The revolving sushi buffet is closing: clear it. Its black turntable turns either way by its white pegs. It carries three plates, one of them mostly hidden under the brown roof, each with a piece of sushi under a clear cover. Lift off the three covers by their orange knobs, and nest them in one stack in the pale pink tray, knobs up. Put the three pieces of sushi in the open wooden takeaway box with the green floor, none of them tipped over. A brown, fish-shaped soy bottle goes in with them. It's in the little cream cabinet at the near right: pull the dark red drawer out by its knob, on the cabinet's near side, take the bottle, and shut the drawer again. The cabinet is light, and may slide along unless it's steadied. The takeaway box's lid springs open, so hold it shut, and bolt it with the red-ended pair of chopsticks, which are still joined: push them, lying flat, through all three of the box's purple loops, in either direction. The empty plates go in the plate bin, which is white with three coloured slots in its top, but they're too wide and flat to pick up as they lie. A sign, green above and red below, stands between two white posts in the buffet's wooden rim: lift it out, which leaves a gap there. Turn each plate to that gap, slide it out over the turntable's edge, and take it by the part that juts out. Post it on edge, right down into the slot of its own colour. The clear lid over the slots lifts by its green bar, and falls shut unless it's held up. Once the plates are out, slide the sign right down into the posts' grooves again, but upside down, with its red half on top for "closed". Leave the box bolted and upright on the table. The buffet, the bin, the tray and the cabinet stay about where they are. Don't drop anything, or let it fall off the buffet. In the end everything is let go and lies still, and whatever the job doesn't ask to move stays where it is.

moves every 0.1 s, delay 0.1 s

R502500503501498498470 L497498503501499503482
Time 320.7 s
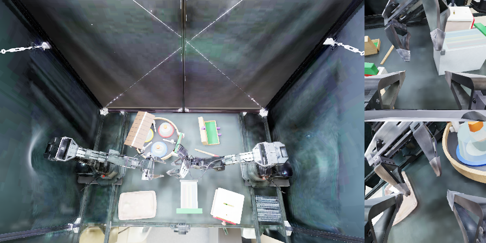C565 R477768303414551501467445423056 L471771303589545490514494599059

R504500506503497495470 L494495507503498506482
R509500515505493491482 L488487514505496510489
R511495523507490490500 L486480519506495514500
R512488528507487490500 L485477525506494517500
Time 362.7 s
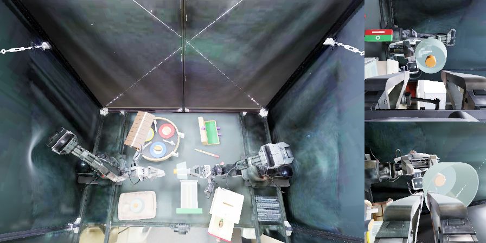C565 R498744295404473493473596499002 L476737293600501509498600502049

L513497500
L512497500
L511497500
L511496500
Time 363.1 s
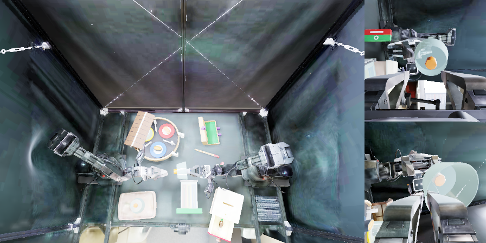C565 R498744295404473493473596499002 L479738293600501509498600502049

L511496500
L509496500
L506496500
L503496500
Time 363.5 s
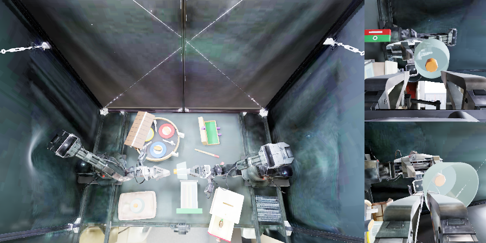C565 R498744295404473493473596499002 L481738293600502509498600502049

L502496500
L502496500
L502496500
L502497501
L501498500
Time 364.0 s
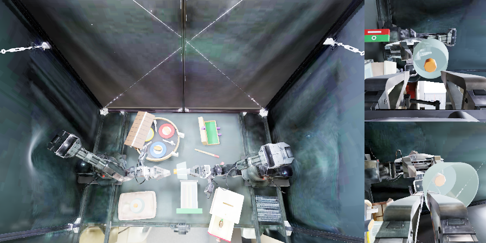C565 R498744295404473493473596499002 L482737293600501509499600502049

hold
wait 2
L502499501500500500495
L505498501500501500495
L509497502
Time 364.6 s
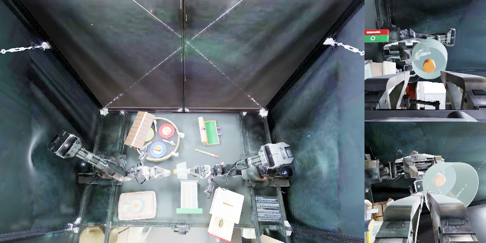C565 R498744295404473493473596499002 L483736293600500508499600503045

L510497503
L509498503
L508497502
L508499502
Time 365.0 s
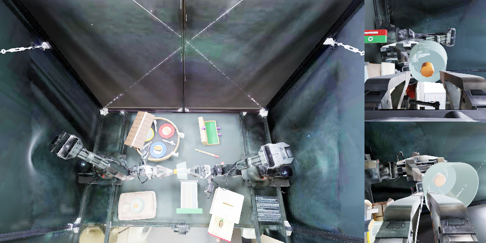C565 R498744295404473493473596499002 L486736294600501508499600503045

L508498501
L506498501
L505499501
L505499501
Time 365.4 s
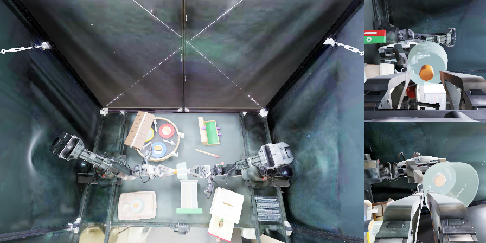C565 R498744295404473493473596499002 L488735294600501508499600503045

L504499501
L502498501
hold
hold
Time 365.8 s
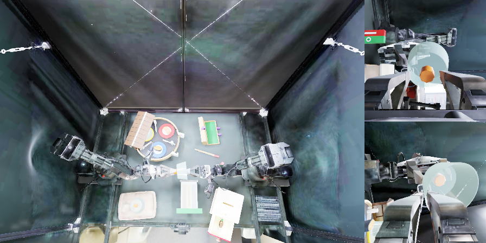C565 R498744295404473493473596499002 L489736294600501508499600503045

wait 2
L499500501499500500464
L499499500499501500464
L499499500499501500478
R500498500 L499501500500500500488
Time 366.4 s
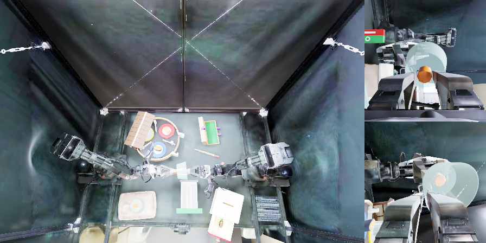C565 R498744295404474493474597499002 L489735294600501507499600502022

R500498500 L499501500500500500488
L499501500500500500488
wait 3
R500498500
hold
R500498500
R500499500500500500525
R500499500500500500525
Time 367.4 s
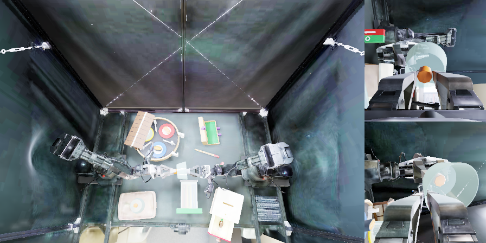C565 R498744295404474493474596499016 L489735295600501508499600502022

R500499500500500500518
hold
hold
hold
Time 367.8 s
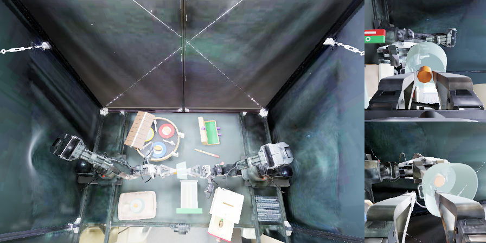C565 R498744295404474493474596499026 L489736295600501508499600502022

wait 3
R501500501
R503500500
R508502501
R514505501
R520508499499499498508 L500500499
R524510497498498496508
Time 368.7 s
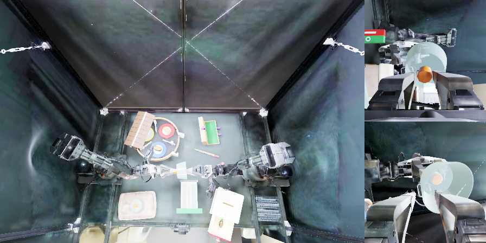C565 R501744295404474493474596499029 L489735295600501508499600502022

R524510490497494491505 L496503496502503503490
R523513484496492487500 L492504493503506505490
R522513479495491482500 L485508489506511509490
R521516475495490479500 L481510486509514512490
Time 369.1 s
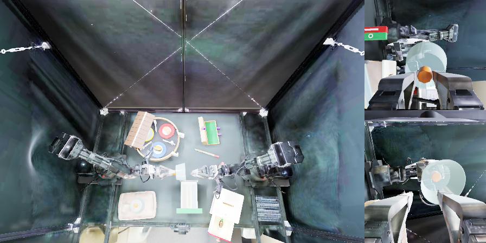C565 R510747290402488485489599490034 L486737291600508498492600506022

R521516473496490478500 L478512486511515514490
R521518474497490477500 L477513485512516514490
R521519474498491476500 L477514485512516514490
R521518474499491476500 L478514485512516514490
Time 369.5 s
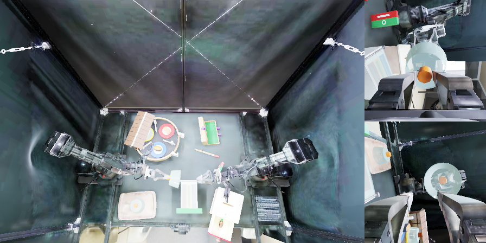C565 R518752281404513474517597485034 L477741285595525481479595522022

R521517472500492476500 L478513485513516513490
R520513472502493477500 L479510485513516512490
R521512471503493477500 L481507486513516511490
R521512470503494476500 L482505486513516511490
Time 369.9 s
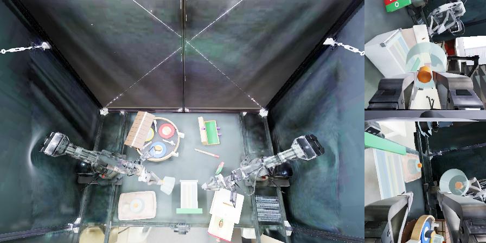C565 R526756271414539466545589489034 L469747280584544469471586542022

R522513471504495476500 L483505486513515511490
R522512470506496477500 L483505487514515510490
R523511469510495479500 L483506487514516510490
R523512469512495479500 L482507485513517510490
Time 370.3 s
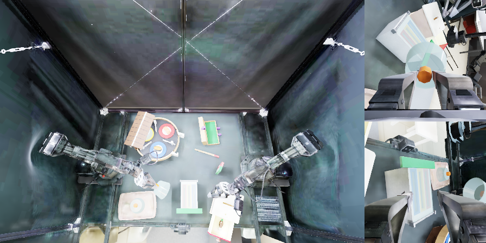C565 R535760261430562465568574496034 L462750277571560463470573561022

R523514469513497479500 L482507485513517511490
R523515468514498480500 L483508485513517511490
R524515468515499482500 L483509485513517510490
R524514469517499484500 L483508485513517510490
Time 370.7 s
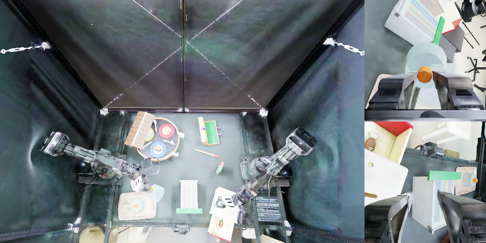C565 R544764250448581475583556507034 L455754272555575462475558577022

R523514468518500486500 L483508485513517510490
R522514468518501488500 L484508486513518510490
R517517467519503491500 L484507487513518509490
R512519467520505493500 L484507487513518509490
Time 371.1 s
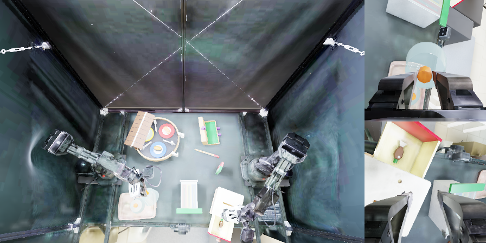C565 R551768241459591491590542513034 L449758269539585465485543589022

R508521466520507496500 L484507486513518509490
R505522465520508498500 L484507486513518509490
R504524470518507499500 L484507486513518508490
R503525475515506500500 L484507487513518508490
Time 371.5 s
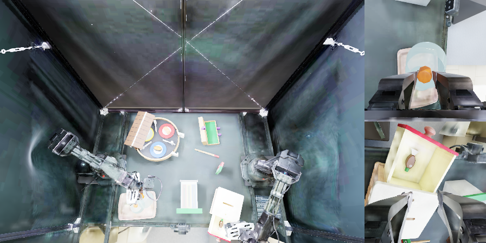C565 R554775230463592515593535513034 L443762266522594474501526596022

R501521484510504501500 L484506487512518508490
R500517490506502501500 L484507488513518508490
R499510496504500501500 L484508487513518508490
R498504497 L484509487513518507490
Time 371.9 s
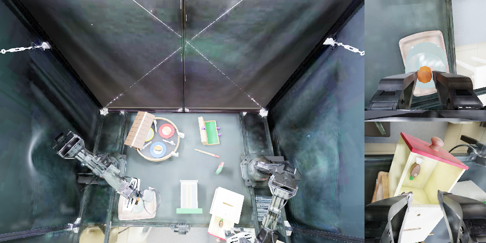C565 R555781226464590525593535511034 L437766263509599487521511597022

R499501498 L485511486511517506490
R499500498 L486512486508515504490
R500500498 L489511489506511503490
R499500498 L492510491504508502490
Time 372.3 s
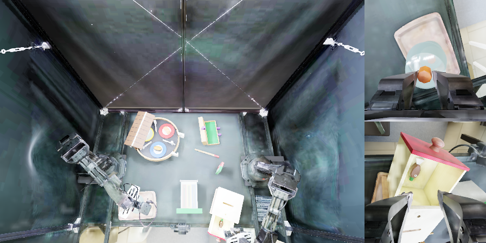C565 R554781226463590525593535512034 L432771259502600498538501592022

L494509493502505501490
L495508493501503501490
L494508494500503501490
L494508496501502502490
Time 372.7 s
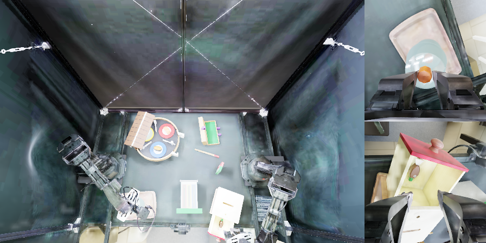C565 R554781226463589526593535512034 L431774257501600500543500590022

L495507496
L495508497501501501490
L495508498
L495506499
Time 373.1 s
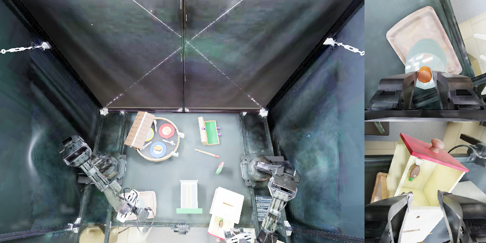C565 R554781226463589526593535513034 L430777257501600500545499589022

L496503499
L497502499
L497501499
L497501499
L497501499
L498501499
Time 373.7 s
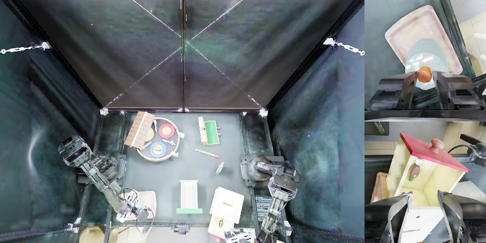C565 R554781226463589526593535513034 L429777256501600501545499590022

hold
hold
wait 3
R500503501499503498500 L500504500
R499505502497505496500 L500508501
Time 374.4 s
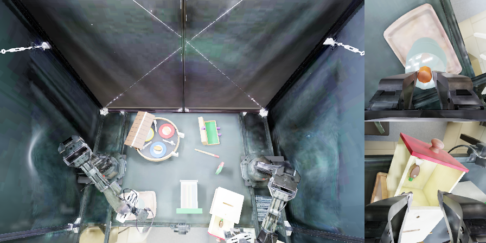C565 R554782226463589526593535512034 L429778256500600501544499590022

R497511505495510492500 L499516501
R493515507494514490500 L499522501
R492519509493517488500 L499527502
R492520509492519487500 L499529501
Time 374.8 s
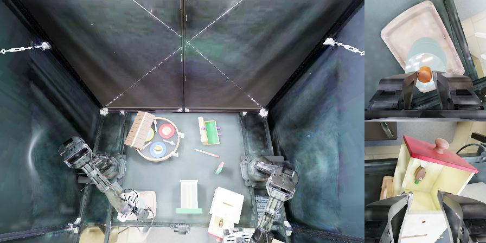C565 R554786227477594524597525499034 L429784257500600501544499590022

R493519508491520486500 L499526501
R493519507491520486500 L499521501
R494520506492518487500 L499513501499501500524
R495521506493516489500 L499507501500501500524
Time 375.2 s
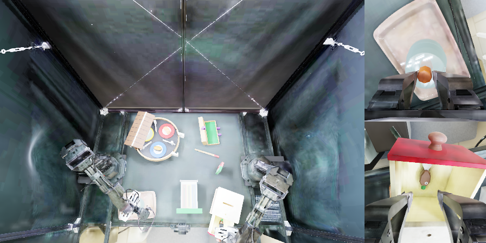C565 R552793230497598518597508476034 L428792257500600500544500590027

R497523505495511492500 L500502501500501500517
R499525505497507495500 L500500501
R503529506499504497500 L501485502
R503530507 L502469503
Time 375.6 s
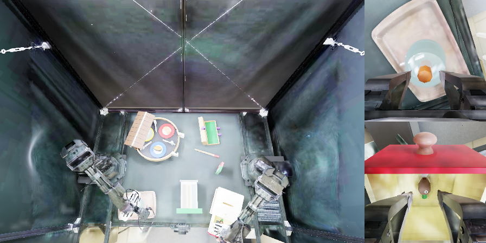C565 R552801230504599513594500467034 L427790258499600502545499589044

R503524506 L503467501
R502517506 L509469510498497499500
R502511506 L513471521499495499500
R501508506 L515473524499493499500
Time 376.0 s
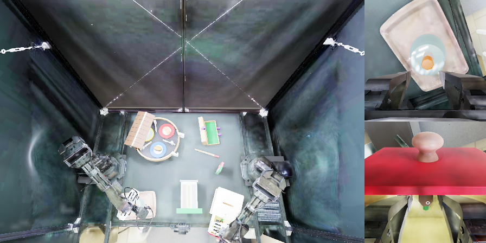C565 R552806231504599512594500467034 L429781262498600502542499591044

R501506506501501498476 L518479528499492499492
R502505506501501498476 L519485532499492498492
R501504505500502499486 L521487535498491498495
R502503504500502499491 L520489538499490499500
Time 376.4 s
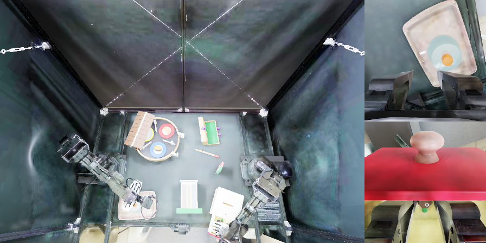C565 R552807231505599513594500467020 L435776273499600500534500594037

R502503505500502499491 L518491540500490499500
R501502504500501499491 L517491540500490500500
R501493504 L517491539500490499500
R500482502 L517491540500489500500
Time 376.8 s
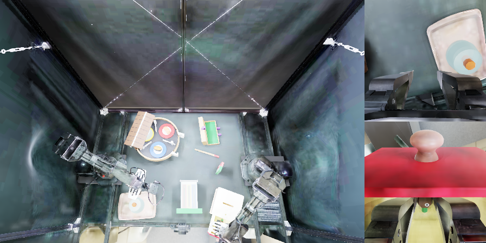C565 R552806231505599512594500466020 L439774285499600501524500597037

R500475502501502499490 L519489538499490499500
R496462496499507501490 L521490537500490499500
R494453494498512502490 L523492535500491498500
R494448493497514502490 L524493534500492499500
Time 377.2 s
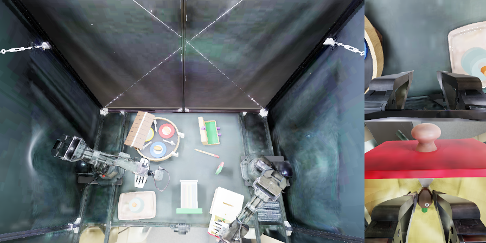C565 R552797231508599515591499458020 L446772299499600500512500599037

R495461495497510501490 L518494525500494499500
R495464496497514501490 L520495525500495499500
R495462496498519501490 L524495528500495498500
R496460503497520502490 L529495534500495498500
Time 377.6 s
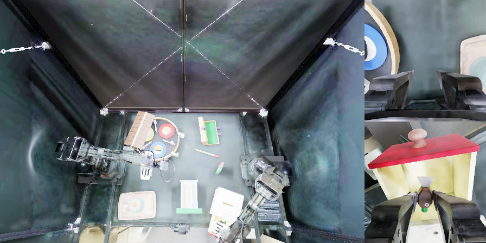C565 R552788230510599514584499445020 L451772306498600500507500600037

R498461511497517503490 L530495537500495498500
R499465516497515503490 L529495535500495499500
R502472527498512503490 L529495535500496499500
R505478535498509502490 L530494536500497498500
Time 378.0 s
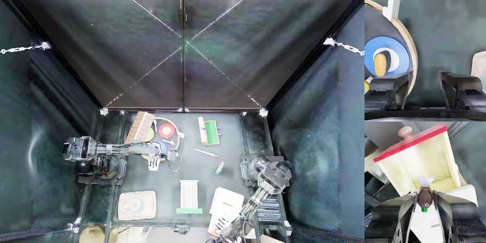C565 R552778234510599510572500431020 L460771317498600500502500600037

R506482540498508502490 L529494536500497498500
R503487542498508502490 L528495537
R502491543499507502490 L527497538
R501495543499507502490 L526497538
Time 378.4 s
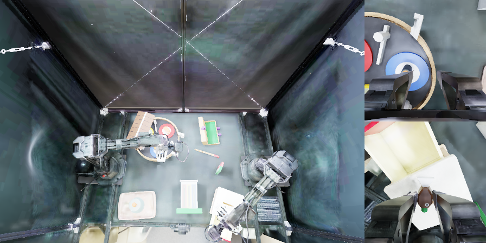C565 R553773248509599508566500425020 L469772329498600500501500600037

R500496544499507503490 L525498537
R500497544499507503490 L525500536
R501498543499507502490 L524500536
R500498543499507502490 L518502528
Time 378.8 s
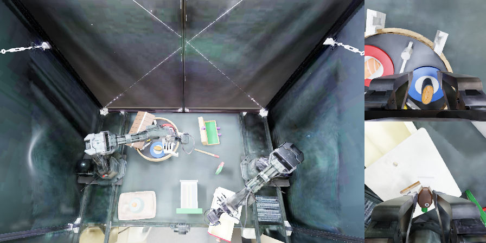C565 R553772264507600506559501419020 L478774342498600499501501600037

R501498544499507502490 L512503519
R501499543499506502490 L510504514
R501500544500507502490 L507501509
R501501544500507502490 L505496508
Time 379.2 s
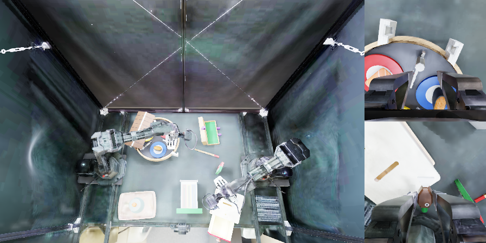C565 R553771277505600505553501415020 L480777345497600499500501600037

R501501543500507501490 L504493506
R501501543499507501490 L504493506
R501500543499507501490 L503493505
R502500542499507501490 L504492505
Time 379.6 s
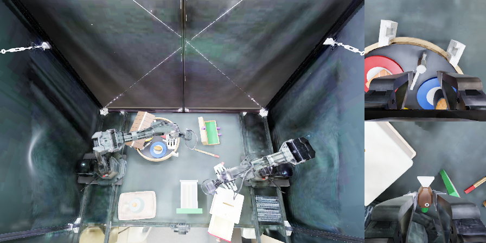C565 R553771293503600503546502411020 L480777345498600499500501600037

R502502542500507501490 L503494504
R502505542499507502490 L502495502
R501506541499507501490 L500496501
R501508541499508501490 L500497501
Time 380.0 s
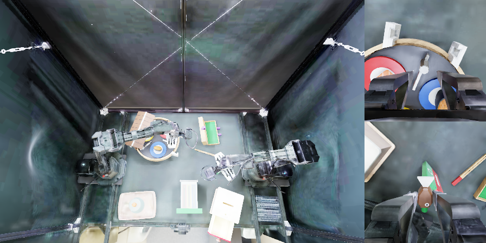C565 R553771308500600502539502408020 L481776346499600500500500600037

R502511541499508501490 L500497500
R502512540499507501490 L500498500
R502514540499507501490 L501497500
R502515540499507500490
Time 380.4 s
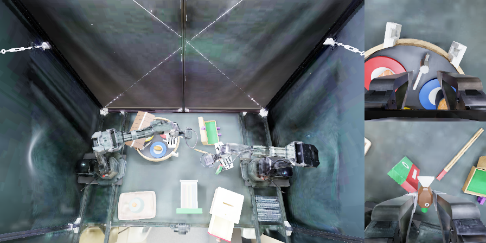C565 R553774320498600502533503406020 L481776346500600500500500600037

R502516539499508500490
R502516539498508500490
R502516540498507500490
R502516539498507500490
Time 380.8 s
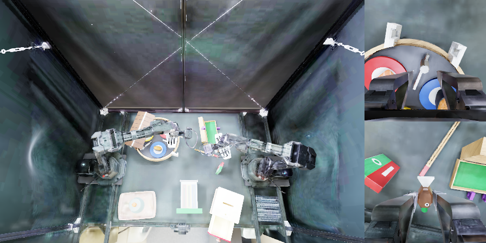C565 R553778334497600501525502403020 L481776346500600500500500600037

R499516540499506501490
R496516541499505502490
R494516539499504501490
R493519538499503501490
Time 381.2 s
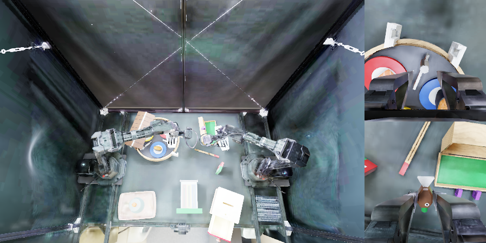C565 R553784347496600501520501402020 L481776346500600500500500600037

R492521536
R492520534
R494514524
R496515518
